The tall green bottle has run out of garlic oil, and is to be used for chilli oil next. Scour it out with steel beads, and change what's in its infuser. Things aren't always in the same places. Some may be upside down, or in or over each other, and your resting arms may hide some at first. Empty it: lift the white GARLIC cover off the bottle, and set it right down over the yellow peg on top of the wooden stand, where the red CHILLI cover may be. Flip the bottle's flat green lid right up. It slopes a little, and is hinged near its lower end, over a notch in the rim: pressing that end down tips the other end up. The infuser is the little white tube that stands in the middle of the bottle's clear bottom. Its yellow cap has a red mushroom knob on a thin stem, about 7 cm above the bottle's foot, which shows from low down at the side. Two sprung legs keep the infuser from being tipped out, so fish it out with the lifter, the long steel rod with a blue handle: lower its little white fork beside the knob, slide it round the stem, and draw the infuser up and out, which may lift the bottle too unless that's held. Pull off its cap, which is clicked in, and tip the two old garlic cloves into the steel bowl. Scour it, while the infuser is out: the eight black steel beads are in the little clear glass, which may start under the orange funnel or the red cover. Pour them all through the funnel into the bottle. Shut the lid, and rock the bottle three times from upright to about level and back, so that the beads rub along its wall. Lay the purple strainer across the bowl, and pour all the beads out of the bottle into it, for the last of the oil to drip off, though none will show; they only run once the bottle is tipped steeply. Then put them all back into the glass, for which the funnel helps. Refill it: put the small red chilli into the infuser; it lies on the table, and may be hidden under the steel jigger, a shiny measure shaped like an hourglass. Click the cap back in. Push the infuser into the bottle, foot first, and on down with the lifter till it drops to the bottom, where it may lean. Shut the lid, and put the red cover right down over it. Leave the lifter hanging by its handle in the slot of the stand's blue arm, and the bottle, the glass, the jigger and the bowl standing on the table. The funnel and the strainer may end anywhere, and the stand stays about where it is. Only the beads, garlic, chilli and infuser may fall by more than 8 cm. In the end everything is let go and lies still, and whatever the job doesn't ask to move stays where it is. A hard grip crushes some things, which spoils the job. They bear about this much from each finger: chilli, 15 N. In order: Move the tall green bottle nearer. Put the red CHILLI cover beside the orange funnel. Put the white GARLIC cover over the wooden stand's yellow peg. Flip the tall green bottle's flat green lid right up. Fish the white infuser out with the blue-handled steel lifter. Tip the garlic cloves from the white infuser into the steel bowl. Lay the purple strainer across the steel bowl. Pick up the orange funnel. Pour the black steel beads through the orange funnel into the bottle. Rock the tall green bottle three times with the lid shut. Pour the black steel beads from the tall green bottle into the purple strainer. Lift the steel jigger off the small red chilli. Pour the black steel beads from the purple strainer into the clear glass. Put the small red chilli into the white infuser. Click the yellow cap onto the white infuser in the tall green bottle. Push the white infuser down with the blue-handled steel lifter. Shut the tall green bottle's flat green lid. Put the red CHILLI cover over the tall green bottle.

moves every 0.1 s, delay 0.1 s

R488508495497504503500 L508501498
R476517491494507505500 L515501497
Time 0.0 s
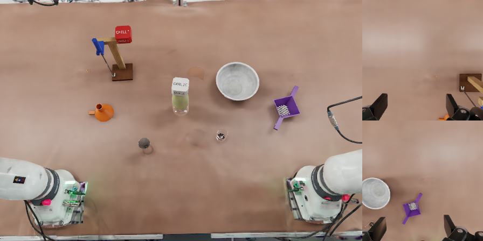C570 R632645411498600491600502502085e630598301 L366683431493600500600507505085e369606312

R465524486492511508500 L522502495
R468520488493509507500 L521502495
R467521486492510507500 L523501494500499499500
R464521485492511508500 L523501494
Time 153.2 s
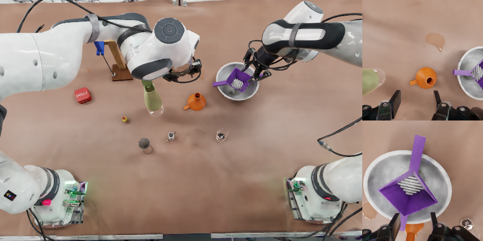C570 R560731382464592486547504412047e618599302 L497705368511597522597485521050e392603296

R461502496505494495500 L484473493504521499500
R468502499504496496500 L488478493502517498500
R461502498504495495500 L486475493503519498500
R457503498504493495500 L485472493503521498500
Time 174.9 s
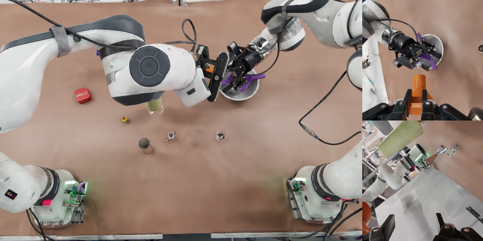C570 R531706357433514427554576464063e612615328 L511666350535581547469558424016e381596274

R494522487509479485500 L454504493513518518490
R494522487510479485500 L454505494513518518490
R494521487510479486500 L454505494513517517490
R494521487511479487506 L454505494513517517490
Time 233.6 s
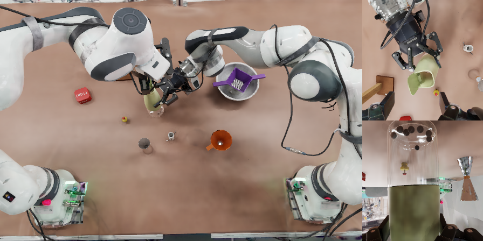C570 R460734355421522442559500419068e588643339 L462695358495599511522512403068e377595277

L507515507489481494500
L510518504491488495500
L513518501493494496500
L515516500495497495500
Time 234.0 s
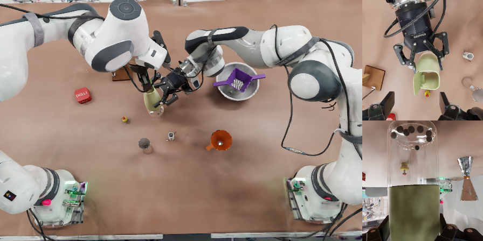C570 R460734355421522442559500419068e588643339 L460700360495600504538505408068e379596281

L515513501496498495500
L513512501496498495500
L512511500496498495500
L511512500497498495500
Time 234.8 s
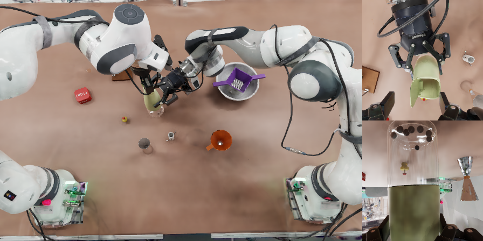C570 R460734355421522442559500419068e588643339 L461706360496600502540504409068e380597284

L510503501498499496500
L510502501498499496500
L510502501498499496500
L509503500498500496500
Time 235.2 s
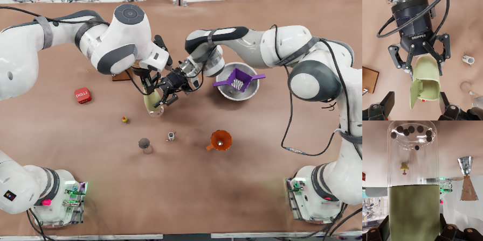C570 R460734355421522442559500419068e588643339 L462706360497600502541503409068e381597284

L507502500498501497500
L505501499
L503500499
L502498500
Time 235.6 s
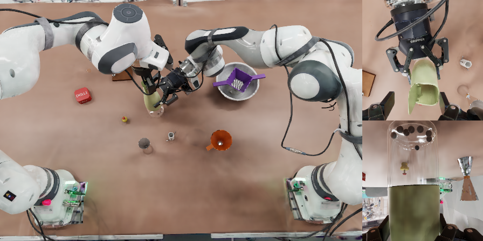C570 R460734355421522442559500419068e588643339 L463707360500600500542500409068e381597285

L501498500
L501498501
L501498501
hold
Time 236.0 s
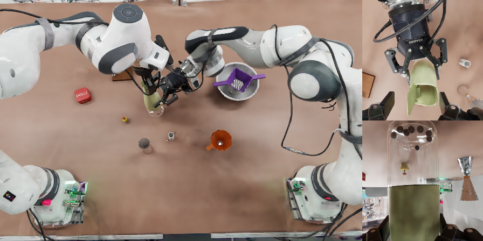C570 R460734355421522442559500419068e588643339 L463707360500600500541500409068e381597285

hold
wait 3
L500501492500498501500
L501501485
L504501478
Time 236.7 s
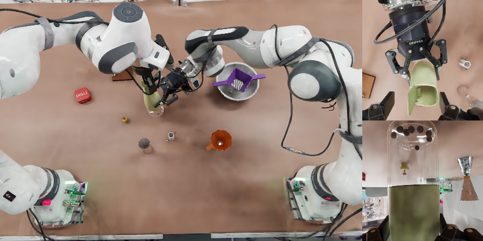C570 R460734355421522442559500419068e588643339 L464706360501600500540500408068e381597285

L505501473500497501500
L504502472500497501500
L502501473500497501500
L499501477501497501500
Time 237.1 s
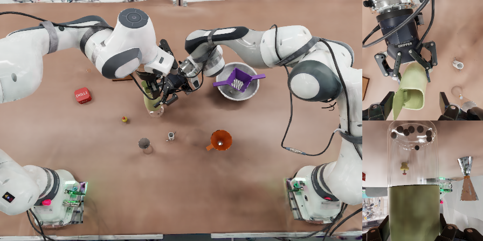C570 R460734355421522442559500419068e588643339 L468707354501600499540499408068e382597284

L497502481501496501500
L495504483501496501500
L494505485501496501500
L494507487502497501500
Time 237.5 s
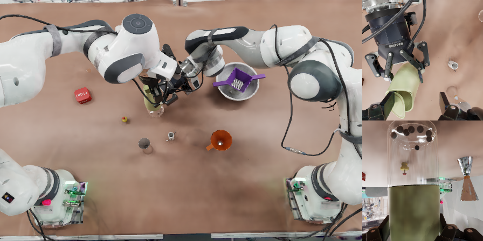C570 R460734355421522442559500419068e588643339 L469708351500600498540498408068e382597284

L495508488502497500500
L496508490502497500500
L495506492502497500500
L495504493502497500500
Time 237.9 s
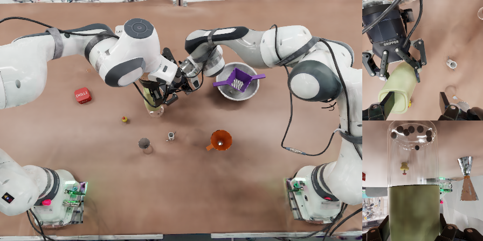C570 R460734355421522442559500419068e588643339 L469710349500600498540498408068e382597284

L495504493502497500500
L495504493502497500500
L495504493502497500500
L495504493502497500500
L495504493502498500500
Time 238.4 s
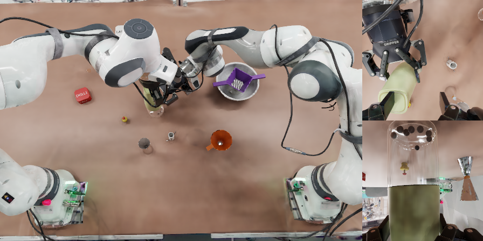C570 R460734355421522442559500419068e588643339 L470710349500600499542499409068e382597283

L494504493
L494504495
L494504497
L495504499
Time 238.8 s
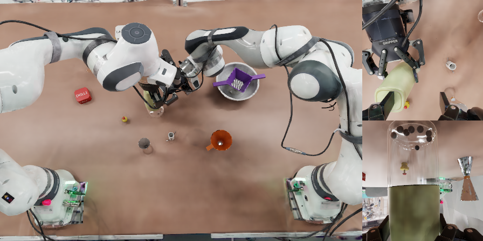C570 R460734355421522442559500419068e588643339 L469710347501600501542500409069e381596281

L496504500
L496504501
L496504501
L496504501
L496504501
L496504501
L496504501
L496504501
L496504501
L496489501
L496474501
L496470501
L499456503
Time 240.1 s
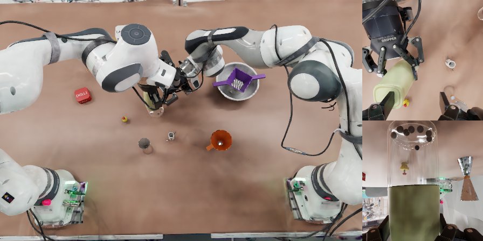C570 R460734355421522442559500419068e588643339 L468709346500600500542500409068e380596280

L502447505
L504449506
R501478501 L505443507
R501456501 L506440506
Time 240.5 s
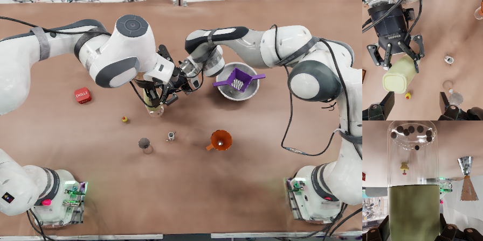C570 R460734355421522442559500419068e588643339 L467698346499600501542502409068e377595276

R501456501 L506451507
R502457499 L506464507
R503463495517493513490 L505477506
R504471492533488524490 L505485506
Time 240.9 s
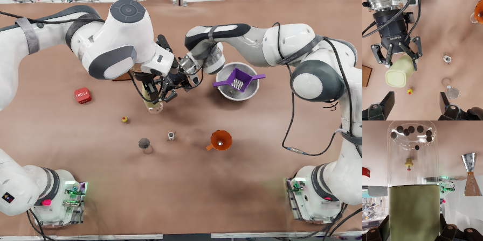C570 R459728358421524444559505419068e589641338 L467689346499600502543502410068e375595274

R505477490533488524490 L504487505
R505481490540486530490 L505486506
R505483491546485534490 L505487506
R505482493538488529490 L505490505
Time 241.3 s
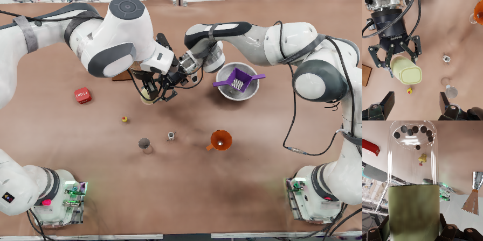C570 R459727357421525443560552439068e589639337 L467687347499600501544501410068e375595274

R505481494542486533490 L504496504
R506480495546485536490 L503501502
R505480495538487530490 L502504502
R505480496543486533490 L501504501
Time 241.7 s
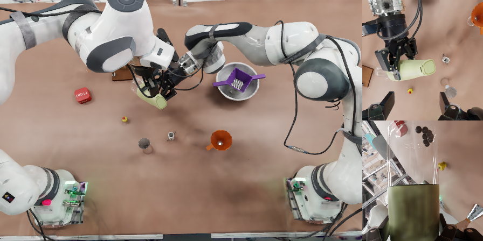C570 R459727357421525444544587477068e590639338 L468685347500600500543500410068e376595275

R504481495547485536490 L500502501
R503481495539487531490
R503481495524491520490
R503482495511495511490
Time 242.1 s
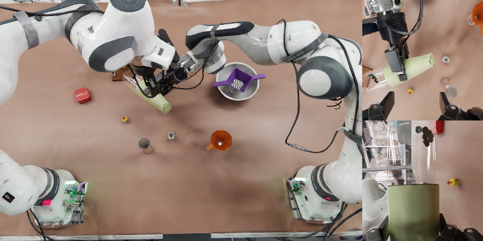C570 R460727356421525444519597517068e591639338 L468686348500600500542500409068e376595276

R503483496505497507490
R502482496502498506490
R502482496482504492490
R502482496465509480490
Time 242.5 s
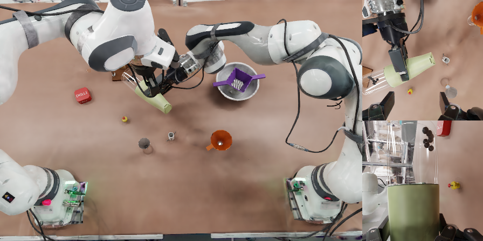C570 R460727356421525443518597518068e591639338 L468686348500600500542500409068e376595276

R503484496465509480490
R503485496457511473490
R503485497452513470490
R503485497459511475490
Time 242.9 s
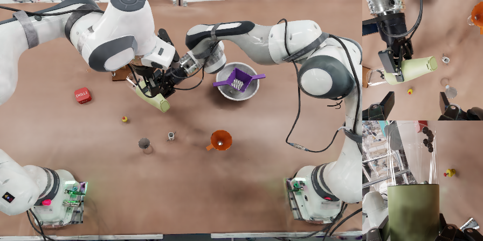C570 R460726356421524444544587476068e592639339 L468686348500600500542500409068e376595276

R503486496455512471490
R502485496451513468490
R501485495459510474490
R500483495455512471490
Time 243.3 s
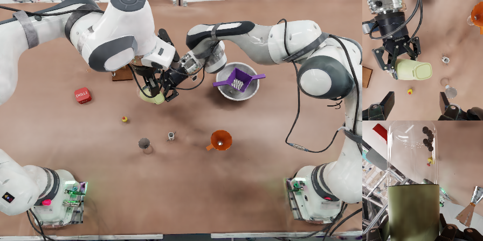C570 R461727356421524443560550438068e591639338 L468686348500600500542500409068e376595276

R499482496451513469490
R499482497459511474490
R498482498474507485490
R497481499487504494490
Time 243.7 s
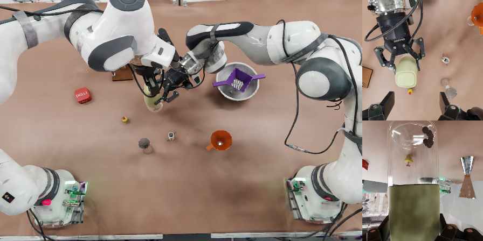C570 R461727356422525442560506421068e591638338 L468685348500600500542500409068e376595275

R497481500493502499490 L499502499
R497481500495502500490 L499502499
R497482499515496514490 L499502499
R497482499532490526490
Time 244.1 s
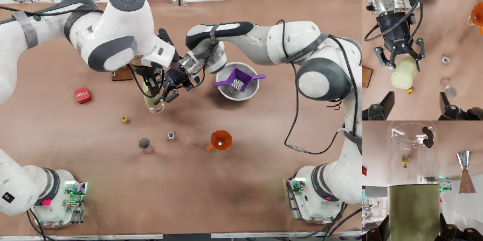C570 R461727356422525443560505420068e590638337 L468685348500600500542500409068e376595275

R498484499532490526490
R499487498540488531490
R499488498545486535490
R499488498538489530490
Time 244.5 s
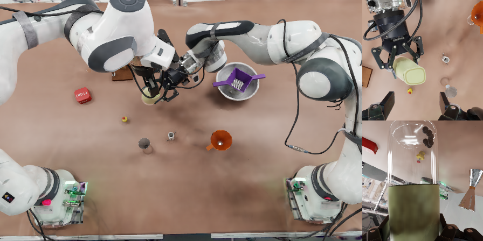C570 R461725356422525442561552440068e591637337 L468686347500600500542500409068e376595275

R499489499542488533490
R500490500546487536490
R501491500538490530490
R501492500542488533490
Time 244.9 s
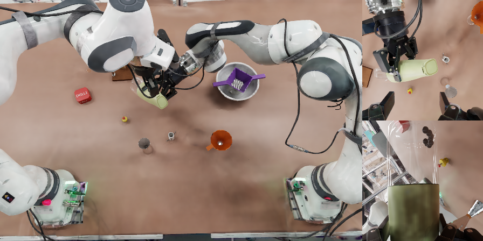C570 R460724356422524442543588479068e591637337 L468686347500600500542500409068e376595275

R501493500546487535490
R501494499538489529490
R501495499523493519490
R501496499511496510490
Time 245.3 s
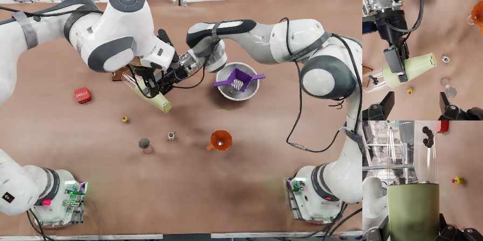C570 R460723356421524443517597517068e592637338 L468686347500600500542500409068e376595275

R501497499505498505490
R501497499503499504490
R501497499502499503490
R501496498502499503490
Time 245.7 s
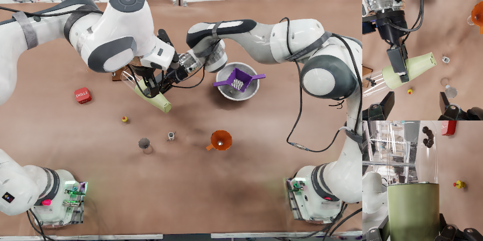C570 R460723356421523443514597520068e593637338 L468686347500600500542500409068e376595275

R502497499
R502498499
hold
hold
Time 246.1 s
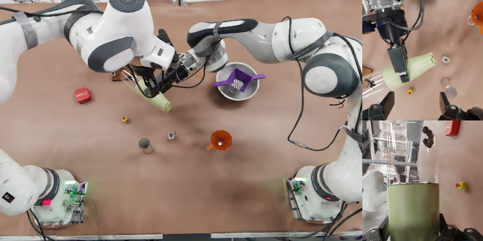C570 R460722356421522443512597521068e593637339 L468686347500600500542500409068e376595275

hold
hold
hold
hold
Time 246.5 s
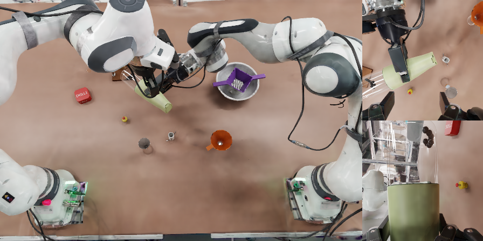C570 R460722355421522443512597521068e594637339 L468686347500600500542500409068e376595275

hold
R500501500481505486490
R500501500464510475490
R500500500465510475490
R500500501457512470490
R499500500452513466490
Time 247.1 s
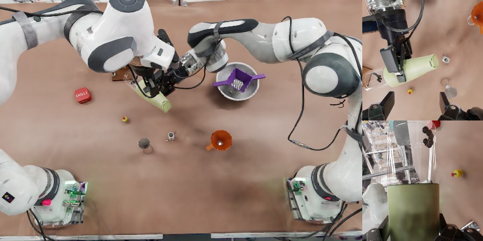C570 R461723356421522443534593489068e594637339 L468686347500600500542500409068e376595275

R498499500460511472490
R498497499455512469490
R497495500451514466490
R497493501459512472490
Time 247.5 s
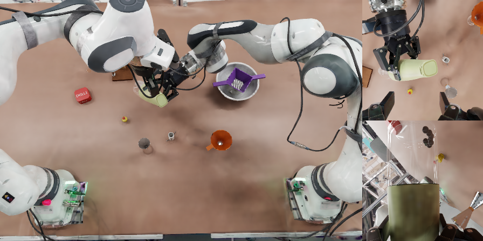C570 R461725355422523442557562447068e593637338 L468686347500600500542500409068e376595275

R497491502455513469490
R496489503451514467490
R496489503459512472490
R496489503474508483490
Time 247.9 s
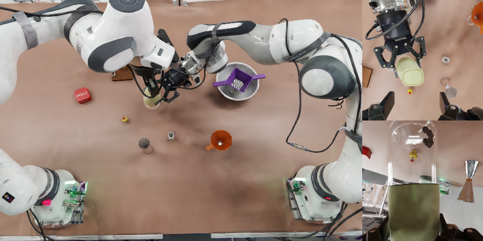C570 R462725355422523442562513422068e592637338 L468686347500600500542500409068e376595275

R495489503487505492490
R496489503493503496490
R496489503495502498490
R496490503515496512490
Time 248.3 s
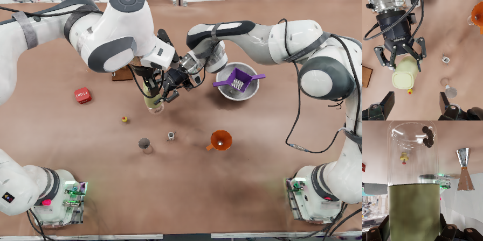C570 R461725355422523442560503420068e591637337 L468686347500600500542500409068e376595275

R496490503532491524490
R497491503532492524490
R497493502540489529490
R498494502545488533490
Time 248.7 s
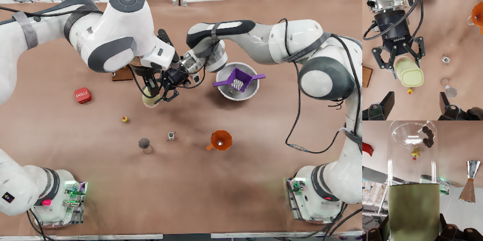C570 R461724355422523442562539432068e591637337 L468686347500600500542500409068e376595275

R498494501538490528490
R498494502542489531490
R498494503546488534490
R499495503538491528490
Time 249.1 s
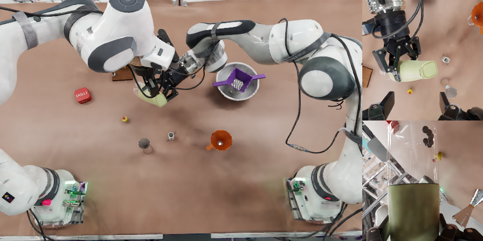C570 R460723355422523441549581468068e592637337 L468686347500600500542500409068e376595275

R500496503542489531490
R501498502546488534490
R501500501538490528490
R501501501524494518490
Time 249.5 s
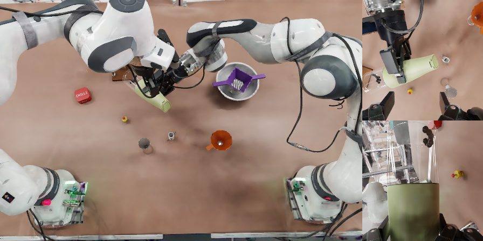C570 R460722355422523442520597512068e592637338 L468686347500600500542500409068e376595275

R501502501511497508490
R501502500505499504490
R501502500503499502490
R501502500483505488490
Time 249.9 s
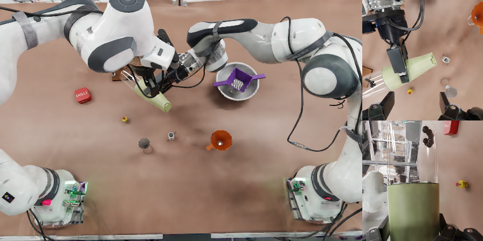C570 R460722355421523442513597520068e593637338 L468686347500600500542500409068e376595275

R501502500466510476490
R501502500466510476490
R501502501458512471490
R501502501453513467490
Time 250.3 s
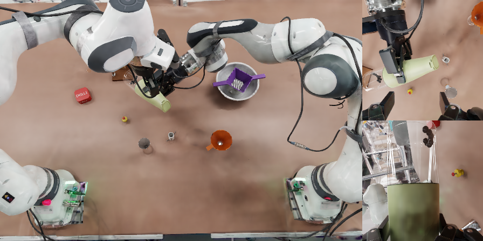C570 R460722355421522442535593488068e593637338 L468686347500600500542500409068e376595275

R501502501461511472490
R500501500457512469490
R499499499453513467490
R499498498460511472490
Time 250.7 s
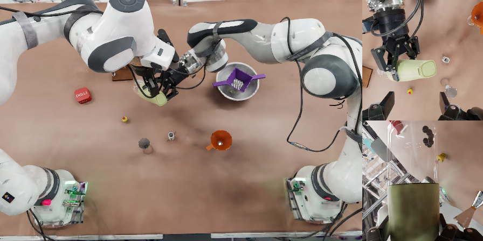C570 R461724356421523443557562446068e592637338 L468686347500600500542500409068e376595275

R498496499456512469490
R498494500452514467490
R497493501460511473490
R497492502475507483490
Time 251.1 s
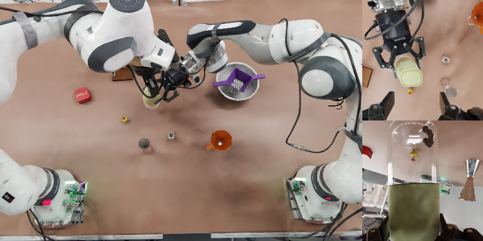C570 R461725355422523442561513422068e592637337 L468686347500600500542500409068e376595275

R497492502487504492490
R497501503493503496490
R497508502496502498490
R497514502497501499490
